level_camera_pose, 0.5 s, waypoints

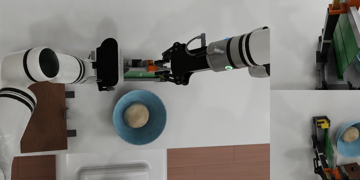R 205 641 44, -50 86 -10, 1 -11 -99, 18. L 121 809 36, 54 84 0, 1 -1 -100, 44. Camera 854, 22 98 -1, 98 -22 0
R551660261450586490501489401018 L530702259554584500501499400044

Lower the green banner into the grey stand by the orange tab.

R550663261450586490501489401000 L530702259554584500501499400000
